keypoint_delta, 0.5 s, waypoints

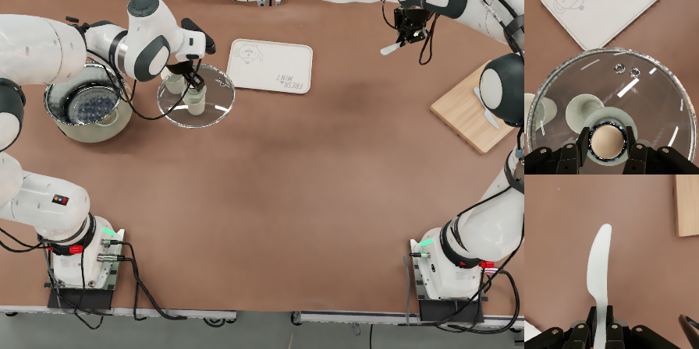R 447 948 882, -4 100 1, 54 3 -84, 14. L -187 975 737, 17 97 16, 68 0 -73, 43. Camera 1180, 1 91 41, 100 -2 0

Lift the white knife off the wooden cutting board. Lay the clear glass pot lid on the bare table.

R495509511519501485503498508 L593508509475499528532498471
